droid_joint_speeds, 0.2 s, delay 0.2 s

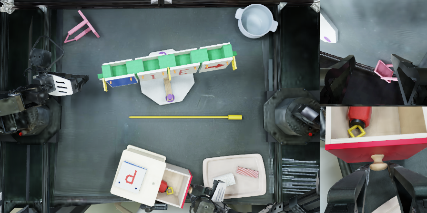R joints 54 19 23 -62 52 117, -257 -107 58, 23 67 -71, 95 -32 0, 24. L joints 19 -42 70 37 32 -94, 135 279 103, 46 -41 -78, 16 91 -38, 62. Camera 4 -9 862, 4 1 -100, 0 -100 -1

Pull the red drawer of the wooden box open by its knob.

[0.00, 0.00, 0.00, 0.00, 0.00, 0.00, 0.35, 0.00, 0.00, 0.00, 0.00, 0.00, 0.00, 0.00]
